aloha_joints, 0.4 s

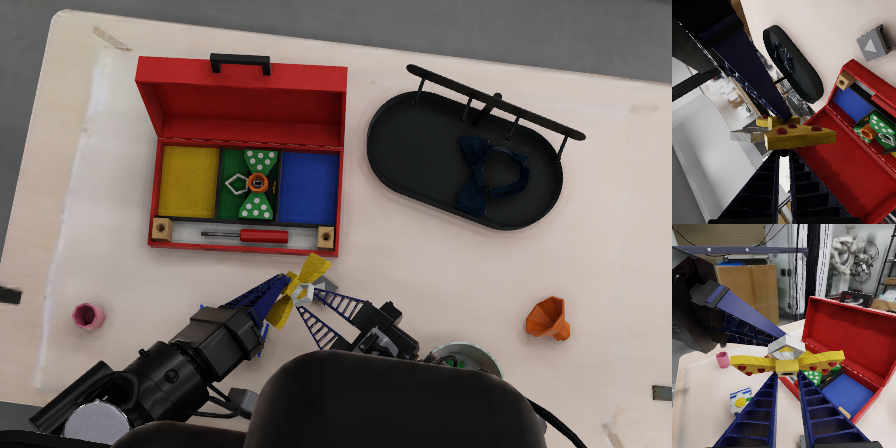R joints 11 -26 42 -96 -137 25 132, 230 60 190, 50 86 -9, 86 -50 0, 22. L joints 40 22 -18 -123 90 22 -60, 242 94 210, 71 -58 -40, 3 59 -81, 11. Camera 137 10 1222, 18 2 -98, 14 -99 0
[0.694, 0.385, -0.311, -2.146, 1.575, 0.377, -1.041, 0.11, 0.189, -0.447, 0.729, -1.683, -2.393, 0.445, 2.308, 0.21]

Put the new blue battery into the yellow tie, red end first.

[0.695, 0.380, -0.313, -2.143, 1.576, 0.377, -1.036, 0.23, 0.189, -0.447, 0.729, -1.683, -2.393, 0.445, 2.308, 0.00]
